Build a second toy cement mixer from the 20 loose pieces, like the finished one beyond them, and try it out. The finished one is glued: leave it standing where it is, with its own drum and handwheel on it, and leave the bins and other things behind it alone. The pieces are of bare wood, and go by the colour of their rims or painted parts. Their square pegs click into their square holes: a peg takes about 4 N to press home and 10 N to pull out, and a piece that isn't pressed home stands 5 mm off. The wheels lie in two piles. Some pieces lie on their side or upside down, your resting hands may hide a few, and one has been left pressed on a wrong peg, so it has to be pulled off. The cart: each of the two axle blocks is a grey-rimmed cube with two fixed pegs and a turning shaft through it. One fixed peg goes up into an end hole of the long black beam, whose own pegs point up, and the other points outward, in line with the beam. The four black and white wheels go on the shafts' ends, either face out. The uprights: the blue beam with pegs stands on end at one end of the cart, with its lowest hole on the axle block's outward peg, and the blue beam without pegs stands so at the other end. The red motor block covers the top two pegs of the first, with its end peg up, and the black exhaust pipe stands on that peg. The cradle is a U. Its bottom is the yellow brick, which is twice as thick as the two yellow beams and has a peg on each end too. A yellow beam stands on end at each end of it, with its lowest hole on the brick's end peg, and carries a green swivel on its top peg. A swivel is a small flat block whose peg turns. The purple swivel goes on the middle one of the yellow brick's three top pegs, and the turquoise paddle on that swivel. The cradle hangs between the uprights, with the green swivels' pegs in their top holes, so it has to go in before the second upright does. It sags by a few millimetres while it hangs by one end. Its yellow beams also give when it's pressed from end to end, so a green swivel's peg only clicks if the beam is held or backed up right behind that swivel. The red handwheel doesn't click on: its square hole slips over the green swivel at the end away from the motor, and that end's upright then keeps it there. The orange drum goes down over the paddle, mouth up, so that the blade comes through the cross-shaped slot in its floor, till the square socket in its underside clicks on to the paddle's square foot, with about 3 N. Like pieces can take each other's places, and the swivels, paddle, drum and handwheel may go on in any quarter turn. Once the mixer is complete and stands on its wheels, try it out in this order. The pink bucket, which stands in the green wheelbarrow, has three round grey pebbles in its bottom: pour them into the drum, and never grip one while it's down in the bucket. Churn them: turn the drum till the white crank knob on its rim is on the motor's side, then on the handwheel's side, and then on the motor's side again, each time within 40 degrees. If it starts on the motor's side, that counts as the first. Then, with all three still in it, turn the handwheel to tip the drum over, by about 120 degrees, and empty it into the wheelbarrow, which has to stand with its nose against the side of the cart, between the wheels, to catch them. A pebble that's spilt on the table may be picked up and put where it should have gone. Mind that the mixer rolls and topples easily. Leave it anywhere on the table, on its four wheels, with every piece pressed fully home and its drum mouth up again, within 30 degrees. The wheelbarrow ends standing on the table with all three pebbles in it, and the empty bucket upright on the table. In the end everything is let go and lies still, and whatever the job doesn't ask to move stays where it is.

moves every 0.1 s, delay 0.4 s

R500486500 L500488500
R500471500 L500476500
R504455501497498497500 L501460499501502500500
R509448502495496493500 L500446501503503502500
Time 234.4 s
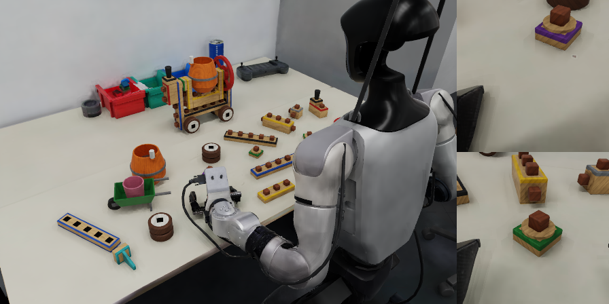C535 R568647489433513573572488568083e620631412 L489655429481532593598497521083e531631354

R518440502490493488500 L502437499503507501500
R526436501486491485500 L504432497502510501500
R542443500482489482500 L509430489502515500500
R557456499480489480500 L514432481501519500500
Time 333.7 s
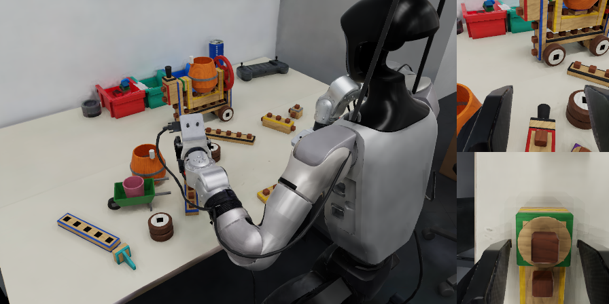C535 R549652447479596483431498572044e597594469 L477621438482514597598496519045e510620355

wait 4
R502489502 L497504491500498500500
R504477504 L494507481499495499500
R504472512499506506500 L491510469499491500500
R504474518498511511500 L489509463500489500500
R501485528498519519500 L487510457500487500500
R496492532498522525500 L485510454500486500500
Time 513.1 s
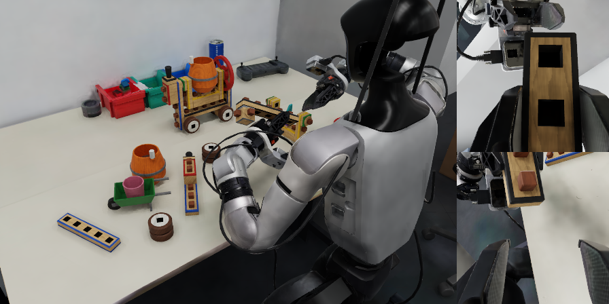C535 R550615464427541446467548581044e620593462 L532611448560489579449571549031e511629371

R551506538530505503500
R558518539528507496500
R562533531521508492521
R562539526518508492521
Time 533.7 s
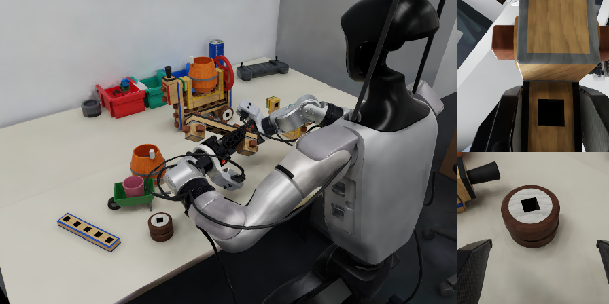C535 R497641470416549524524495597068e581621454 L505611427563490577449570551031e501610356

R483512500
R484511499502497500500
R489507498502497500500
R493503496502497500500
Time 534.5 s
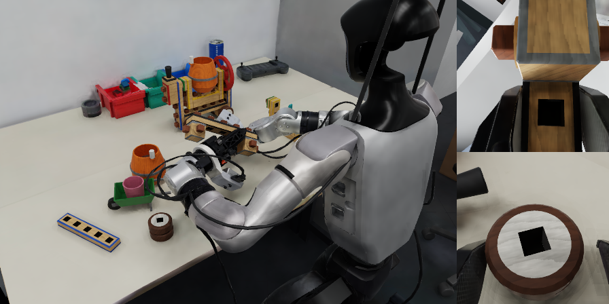C535 R486650473416550524525496597068e570618450 L505611427563490577449570551031e501610356

R496498493502497500500
R496497493502497501500
R496497493502497501500
R496497493502497501500
R496497493502497500500
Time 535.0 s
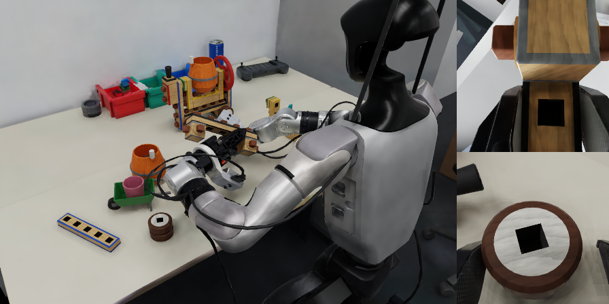C535 R486650473417550524525495597068e570618450 L505611427563490577449570551031e501610356

R496497493502497500500
R497498494502498500500
R497498495
R497498496
R497499495
R497499495
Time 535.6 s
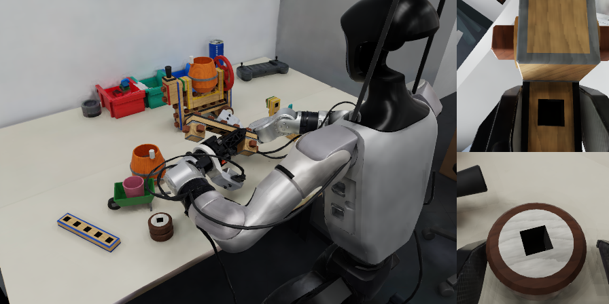C535 R486650472416550523524495597068e570618450 L505611427563490577449570551031e501610356

R497499496
R498499496
R498499496
R497498496
R497499496
R498499496
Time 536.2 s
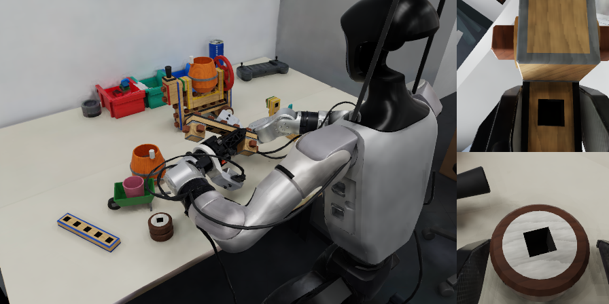C535 R486650472416550523524495597068e570618450 L505611427563490577449570551031e501610356

R498499496
R497498496
R498499496
R498499496
R498499496502498500460
R498499496502498500460
R498499496501498500460
R498499497501498500460
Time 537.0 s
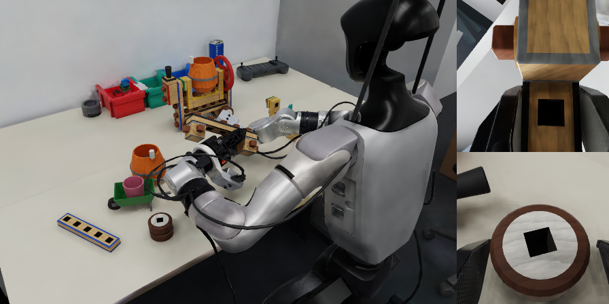C535 R486650472416549523524495597068e570618450 L505611427563490577449570551031e501610356

R498499497501499500460
R498499497501499500460
R498499497
R498499497
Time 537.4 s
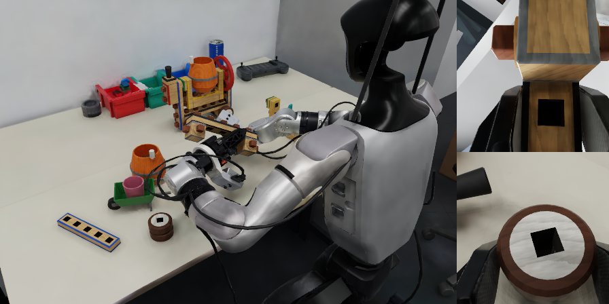C535 R485650472416549523524495597051e570618450 L505611427563490577449570551031e501610356

R498499497
R498499497
R498499497
R498499497
R499499498
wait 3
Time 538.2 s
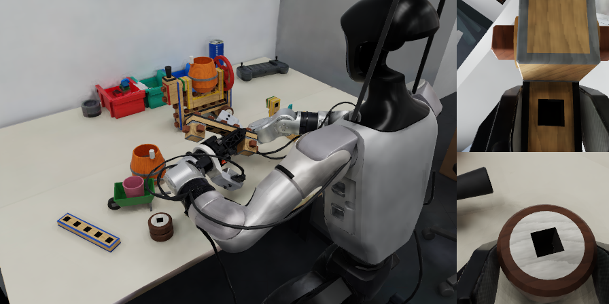C535 R485650471416549523523494597051e570618450 L505611427563490577449570551031e501610356

hold
R500487499
R500475499
R507463492502498505490
R514458486503497508490
R521451477504494513490
R524445470505493515490
R527441468506493517490 L494498499500500499490e496492500
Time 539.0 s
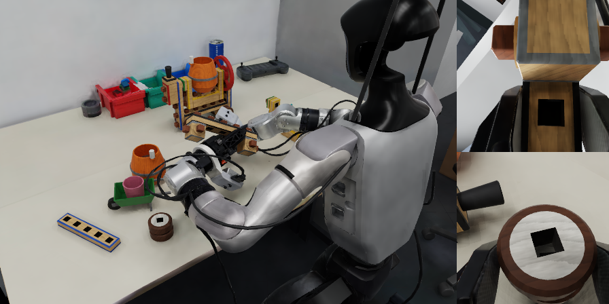C535 R485645470416549522521492597051e571618451 L505611427563490577449570551031e501610356

R528440468507493517490 L488496499e494489502
R528444471506493516490 L472493501500498494490
R528448473506493515490 L460492503499496491490
R523460479504495513490 L459508520490491485490
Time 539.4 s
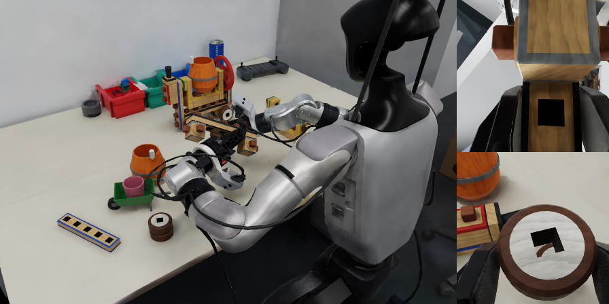C535 R492629463409536519516489598051e579621453 L505611427563491577449570550031e501610357

R518472484503497510490 L465526536481488482490
R508491494501499505490 L488530549476488482490
R501504501 L505526553475489485490
R498509504 L518512545480492490490
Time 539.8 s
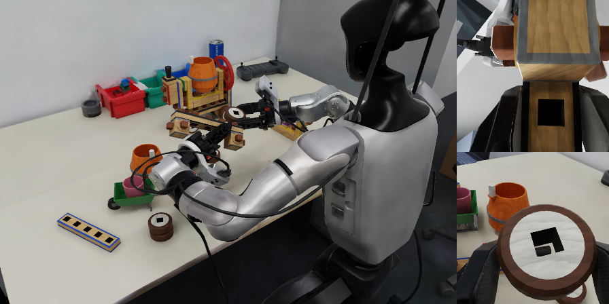C535 R503608450402514511509482598051e586623454 L493608430559487580452574547031e498608362

R498508504 L523502537486495493490e501506514
R500505503 L515495521493498497490e500501507
R500504504 L510494511
R500504504 L504496504
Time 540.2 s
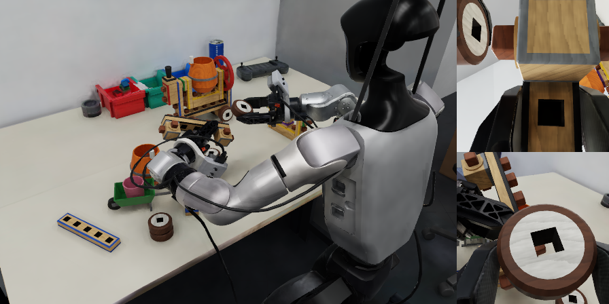C535 R504605448401509510508481598052e588623454 L492617447545502589462591517031e496610371

R500504504 L505496502
R500503504 L505496502
R501503503 L505496502
R501503503 L504497502
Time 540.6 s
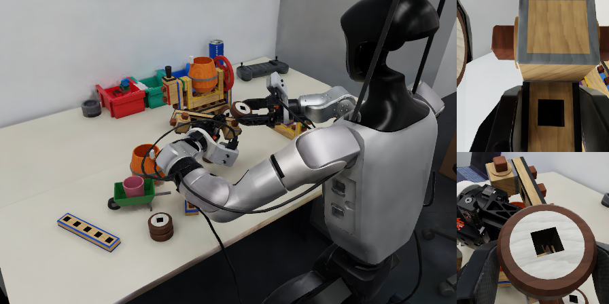C535 R504606448401509510508481598052e588623454 L495617451542508590463592509031e496611374

R501503503 L504497502
R501502503 L504497502
R500502502 L504497502
R500501502 L504496502
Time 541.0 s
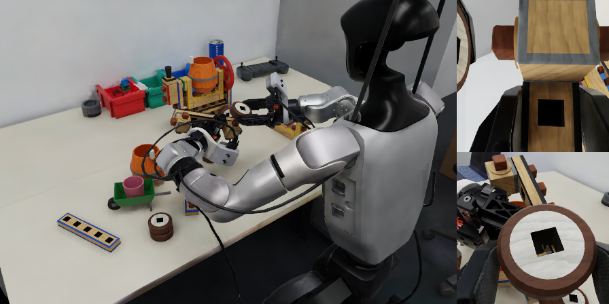C535 R504606449401509510508481598052e588624454 L495617451542508590463592509031e496611374

R500502502 L503497502
R500502502 L502497501
R500502502 L502497501
R500502502 L501497501
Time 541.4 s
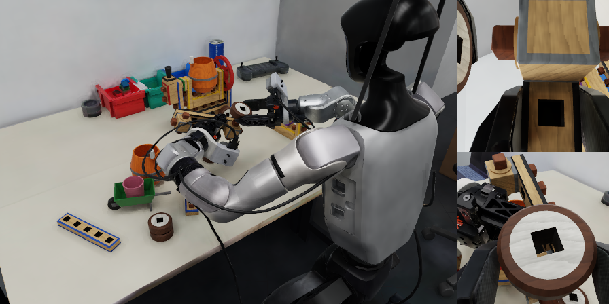C535 R504606449401509510509481598052e588624454 L495617452543508590463593509031e496611374

R501502503 L501497501
R501502502 L501498501
R500501502 L501498501
L501498501
L501498501
L501498501
L501498501
L501498500
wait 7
R500503499500496500490
R500505499501493499490
R499507500502491499490
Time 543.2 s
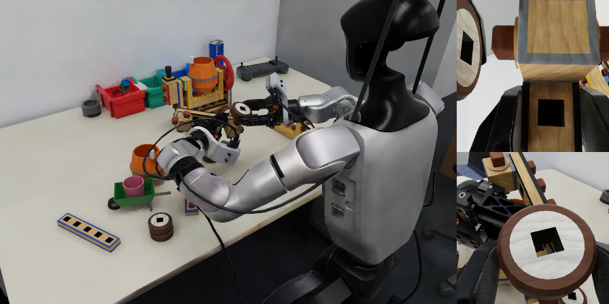C535 R504607449401510511509481598052e589623454 L496616452544507590464593511031e496611374

R498508498502490498490
R497507499501494499490
R497506499501497500490
R497506500
R497506499
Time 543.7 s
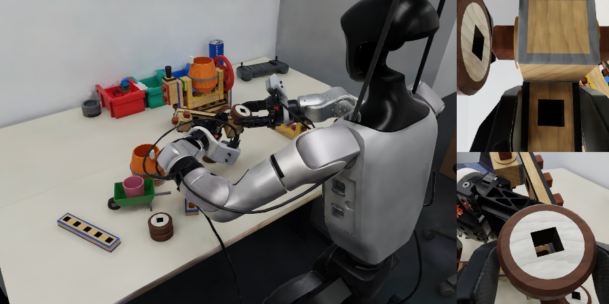C535 R504609449401511502500481598052e591623455 L496616452544507590464593511031e496611374

R498505500
R499502500
hold
hold
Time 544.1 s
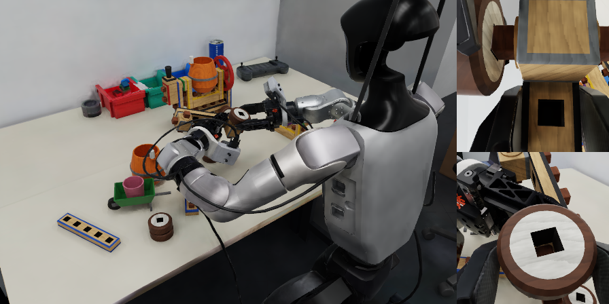C535 R503611449401511499497481598052e592622456 L496616452544507590464593511031e496611374

R499504501 L500498501501500500490
R499507501500500498490 L501496501
R500510502 L502494501502501500490
R500512501500501496490 L503492501503502500490
R500514502500501496490 L504490501504502499490
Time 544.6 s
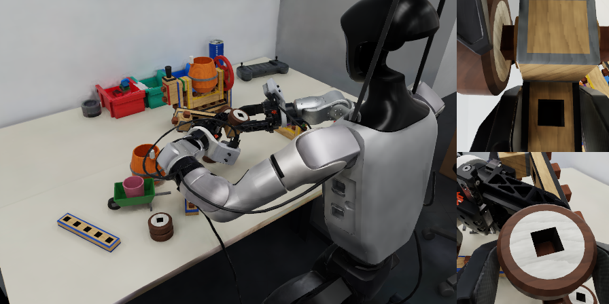C535 R503611449401510499497480598052e592623456 L496616452543507590464593511031e496611374

R500517502500501494490 L504488501505502499490
R501516501500500495490 L505488501505502499490
R501515501500500494490 L505488501505503499490
R502514501500500495490 L505489501504503499490
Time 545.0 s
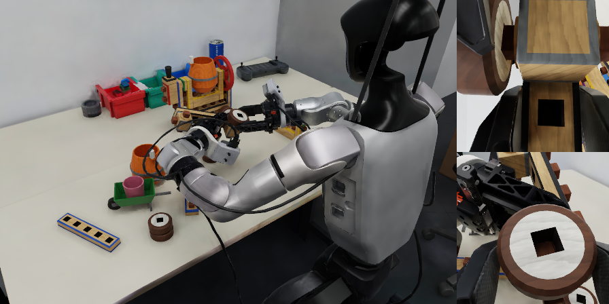C535 R502611450400510499497481598052e592623455 L495616452543507590463592510031e496611374

R502515501500500494490 L506489501504503499490
R502515500500500494490 L506489501504503499490
R502515501500501494490 L506489501504503499490
R502515501500501494490 L506489501504503499490
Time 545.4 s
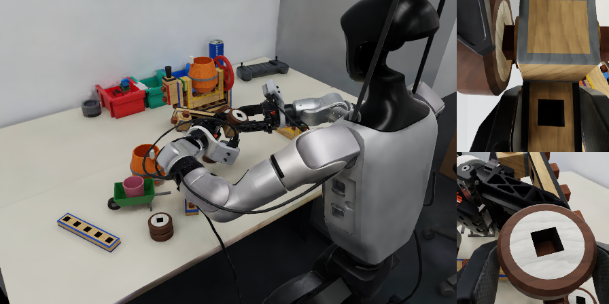C535 R502611450400509499498481598052e592623455 L495616452542507590463592510031e496611374

R502515501500501494490 L506489501504503499490
R502517501501500494490 L506486501506503499490
R502519501502499494490 L506484502506503499490
R502520501500498494490 L506486501506503499490
R502520500497498495490 L506488501504503498490
R502521500496498491490 L506490500504503498490
R503521500496499488490 L506490500504503498490
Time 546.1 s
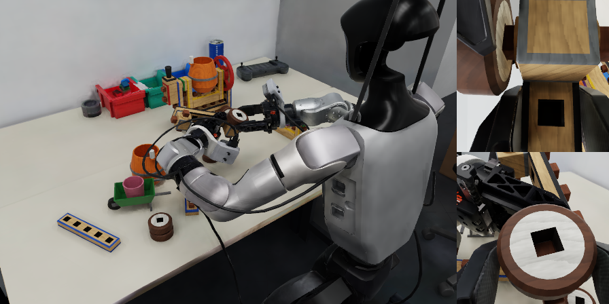C535 R502611450400507499498479598052e592623455 L495615452542507590462592511031e496611374

R503521499499500487490 L506489500505503498490
R503521499501501487490 L506489500504503498490
R503521499501501491490 L506489500504503498490
R503522499500500493490 L506489500504503498490
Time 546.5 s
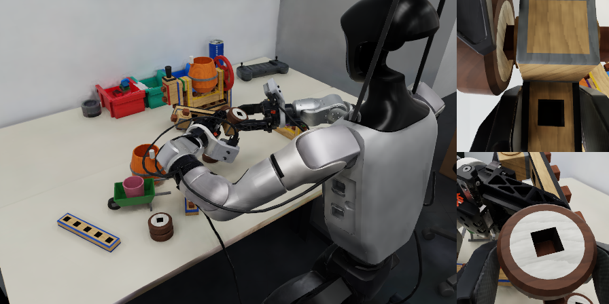C535 R502610450400507497496481598052e593623456 L495615453542507591462592511031e496611374

R503521500499500495490 L506489500504503498490
R502520500500500494490 L506489500505503498490
R502520500499500492490 L506489500505503498490
R502520500499500492490 L506489500505503498490
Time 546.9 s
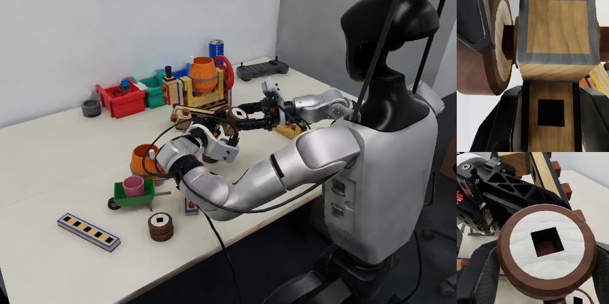C535 R502610450400510498496480598052e592622456 L495615453542507590462592511031e496611374

R503521500499500492490 L506490500504503498490
R503521500499500492490 L506490500504503499490
R503521500499500492490 L506490500504503499490
R502521501500500492490 L506490500504503498490
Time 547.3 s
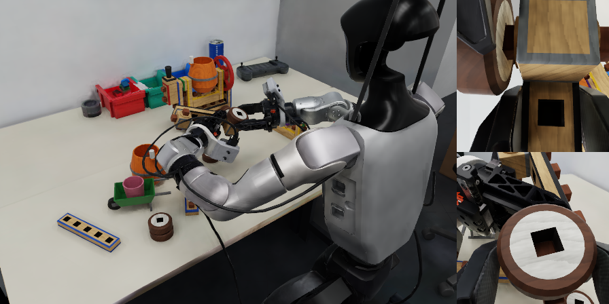C535 R502610450400508498497480598052e592623456 L495615453542507590462592511031e496611374

R503523503502502491490 L505487500505502498490
R503526505504503490490 L504484500506502498490
R503526505502502491490 L504484500506502498490
R503527504499500492490 L505485500506503498490
R504526504496499491490 L505486500506503498490
R504527504496499489490 L506486500506503498490
R504527503496500486490 L505486500506503498490
R505527503497501484490 L505486500505503498490
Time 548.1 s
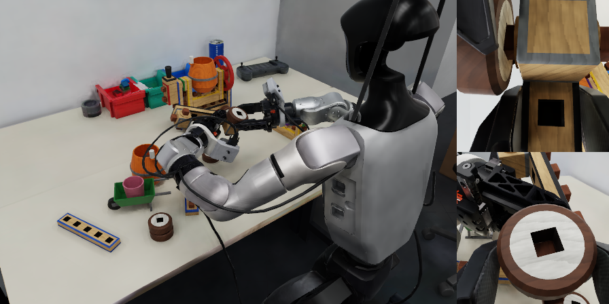C535 R502610450400506498497478598052e592622456 L495615453542506591462592511031e496611374

R505528503500503484490 L506486500505503498490
R505528503503504485490 L506486500506503498490
R505527504502503489490 L505486500506503498490
R504527503500501492490 L505486500506503498490
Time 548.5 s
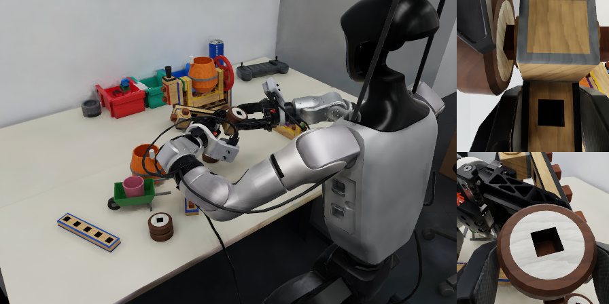C535 R502610450400507496495481598052e592622456 L495615453542506591462592511031e496611374

R504527503499501493490 L506486500506503498490
R504527504500501492490 L505486500506503498490
R504527504500502490490 L505486500506503498490
R504527504500502490490 L505486500506503498490
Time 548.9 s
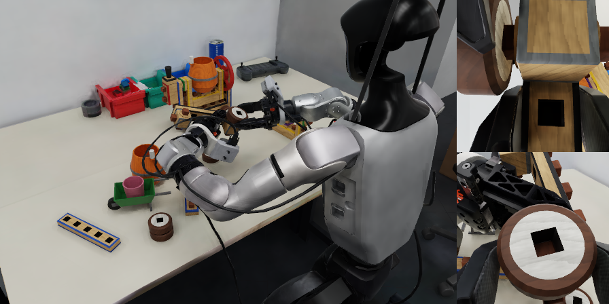C535 R502610450401511498496479598052e591621457 L495615453542506591462592511031e496611374

R504527504500502489490 L505486500505503499490
R504527504500501489490 L505486500505503499490
R504527504500501489490 L505487500505503499490
R504527504499502489490 L505486500506503498490
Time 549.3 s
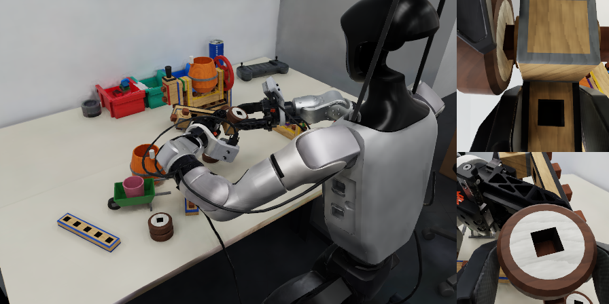C535 R502610450400508497496480598052e592622456 L495615452542506591462592511031e496611374

R505527506499502489490 L504486500506502498490
R505528507500503489490 L503485500506502498490
R505528506500502489490 L503485500506502498490
R505528506500502489490 L503485500506502498490
R505528506500502489490 L503485500506502498490
R505528506499502489490 L503485500506502498490
R505528506499502489490 L503485500506502498490
R505528506500502489490 L503486500506502498490
R505529506500503489490 L503488500505502499490
R505530507500503489490 L503489500504502499490
R505530507500503488490 L503489500504502499490
R505530506500502488490 L503490500504501499490
R505531506499502488490 L503490500504501499490
